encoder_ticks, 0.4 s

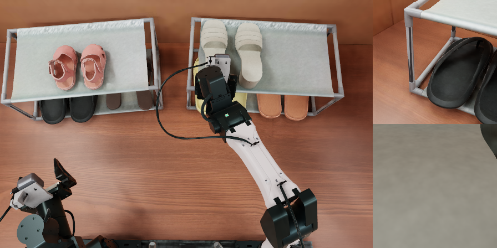R joints 25 112 96 -24 23 17, 522 -78 217, 80 -5 -60, -5 -100 1, 71. L joints 35 25 24 -11 5 1, 225 391 254, 85 49 -21, 50 -86 1, 93. Camera 152 6 969, 28 0 -96, 1 -100 0
2338,3327,3136,1776,2308,2239,71,2446,2333,2325,1918,2105,2056,93

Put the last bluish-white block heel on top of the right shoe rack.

2354,3268,3183,1662,2317,2249,71,2446,2333,2325,1918,2105,2056,93
